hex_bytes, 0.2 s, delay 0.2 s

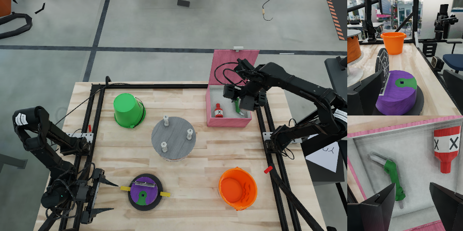R 286 773 445, -16 98 8, -97 -17 19, 41. L -242 761 31, 99 9 -9, -10 0 -100, 74. Camera 919, -2 90 44, 100 2 0

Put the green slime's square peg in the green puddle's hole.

7D97E680D83B82D7AD78380080080080080080010A
